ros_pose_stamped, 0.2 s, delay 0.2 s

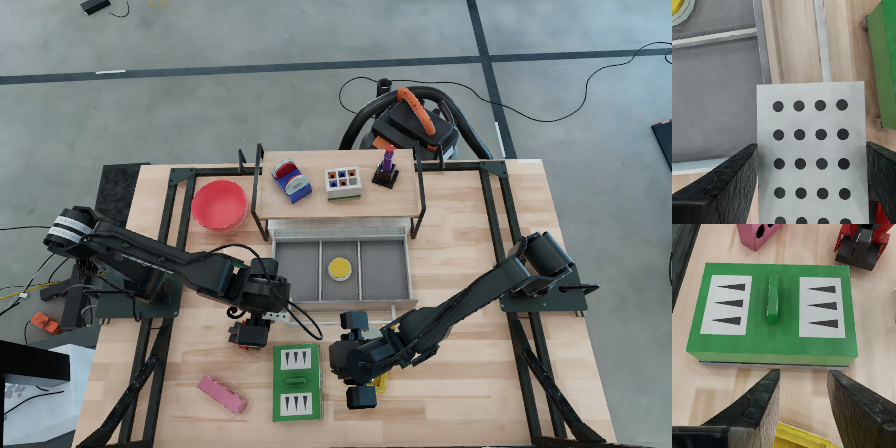R -191 10 130, -5 65 -76, 100 6 -1, 25. L -66 156 120, 2 -28 -96, -99 11 -5, 56. Camera -291 -10 1029, 43 2 -90, -2 -100 -3
right_pose: {position: {x: -0.1906, y: 0.0102, z: 0.1297}, orientation: {x: -0.645, y: -0.679, z: -0.236, w: 0.258}}
right_gripper: {position: 0.0251}
left_pose: {position: {x: -0.0659, y: 0.1555, z: 0.1201}, orientation: {x: 0.659, y: -0.739, z: 0.113, w: 0.087}}
left_gripper: {position: 0.0556}

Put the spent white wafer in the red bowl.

right_pose: {position: {x: -0.2055, y: 0.0615, z: 0.1293}, orientation: {x: -0.654, y: -0.679, z: -0.228, w: 0.245}}
right_gripper: {position: 0.0260}
left_pose: {position: {x: -0.0273, y: 0.1952, z: 0.1269}, orientation: {x: 0.671, y: -0.731, z: 0.102, w: 0.076}}
left_gripper: {position: 0.0148}
